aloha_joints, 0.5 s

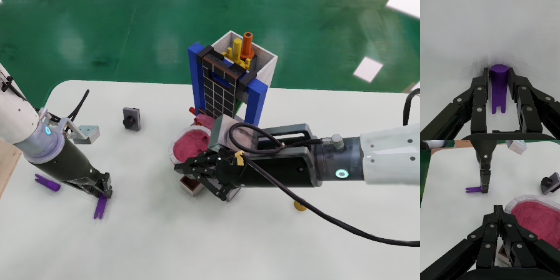R joints 93 -50 -72 75 -55 -48 16, 425 67 204, 15 86 -49, 98 -18 -1, 0. L joints -111 70 115 -16 60 73 -79, 435 295 14, -5 -7 -100, -6 -100 7, 24. Camera 238 -3 651, 49 4 -87, 2 -100 -3
[-1.939, 1.218, 2.013, -0.281, 1.039, 1.275, -1.387, 0.26, 1.621, -0.869, -1.257, 1.313, -0.959, -0.833, 0.273, 0.00]

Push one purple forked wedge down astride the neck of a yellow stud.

[-1.938, 1.218, 1.995, -0.283, 1.056, 1.277, -1.391, 0.07, 1.621, -0.869, -1.257, 1.313, -0.959, -0.833, 0.273, 0.00]
